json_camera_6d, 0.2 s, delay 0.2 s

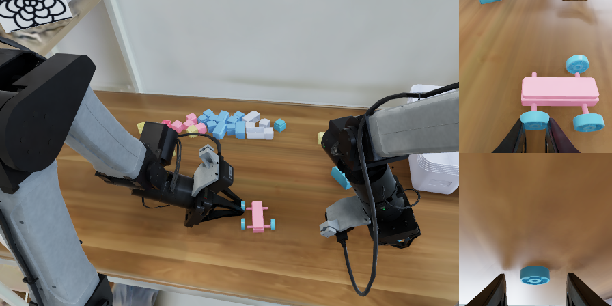R 287 134 588, 53 60 60, 2 -72 69, 43. L 13 100 649, 91 29 29, 0 71 -70, 17. Camera 554, -6 -69 -73
{"right": {"position": [0.287, 0.134, 0.588], "rotation": [-0.849, 0.353, 0.393, 0.021, -0.720, 0.694], "gripper": 0.043}, "left": {"position": [0.013, 0.100, 0.649], "rotation": [0.414, -0.637, -0.650, -0.003, 0.713, -0.701], "gripper": 0.017}}

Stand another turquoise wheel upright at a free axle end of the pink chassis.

{"right": {"position": [0.287, 0.136, 0.589], "rotation": [-0.852, 0.352, 0.387, 0.022, -0.716, 0.698], "gripper": 0.012}, "left": {"position": [0.013, 0.100, 0.651], "rotation": [0.421, -0.631, -0.651, -0.009, 0.715, -0.699], "gripper": 0.034}}
